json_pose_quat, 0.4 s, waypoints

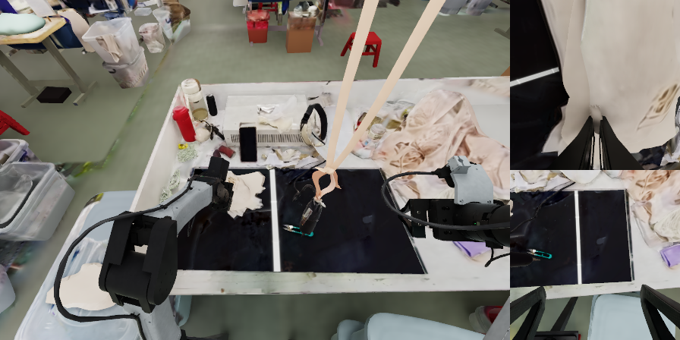R 278 -351 321, 50 -1 -87, 2 -100 2, 98. L 446 127 36, 36 -6 -93, 92 -14 36, 9. Camera 82 -24 716, 60 6 -80, 7 -100 -3
{"right": {"position": [0.278, -0.351, 0.321], "rotation": [0.009, 0.966, 0.012, 0.260], "gripper": 0.098}, "left": {"position": [0.446, 0.127, 0.036], "rotation": [0.141, 0.747, 0.639, 0.118], "gripper": 0.009}}

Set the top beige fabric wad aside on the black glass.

{"left": {"position": [0.409, 0.126, 0.163], "rotation": [0.138, 0.744, 0.643, 0.117], "gripper": 0.000}}
